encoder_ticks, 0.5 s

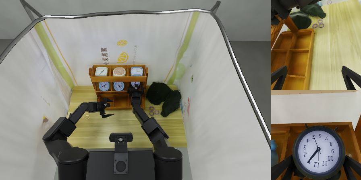R joints -32 3 40 -61 -26 -32 1, 640 -81 238, 99 0 -13, 0 -100 -1, 84. L joints 36 -35 -48 77 16 -51 -5, 454 102 200, 23 -80 -56, -96 -9 -26, 99. Camera -85 -39 1355, 52 -3 -85, -2 -100 3
1680,2083,2499,1359,1752,1684,2064,84,2457,1651,1497,2924,2226,1472,1991,99

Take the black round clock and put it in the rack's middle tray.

1680,2091,2506,1352,1753,1683,2065,99,2457,1651,1497,2924,2226,1472,1991,100
